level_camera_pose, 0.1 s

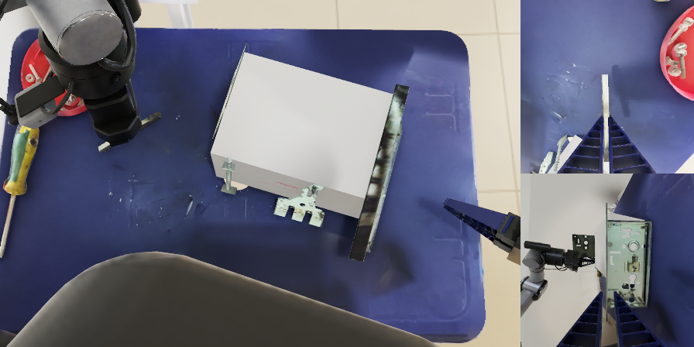R 239 791 150, -80 25 54, 26 96 -5, 17. L -179 842 264, -1 98 -18, -29 17 94, 8. Camera 906, 0 97 23, 100 0 0
R560698288420525554526596495017 L455710316499598482471517594008

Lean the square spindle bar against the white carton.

R560698288420525554526596495018 L460709315512598483481519596000
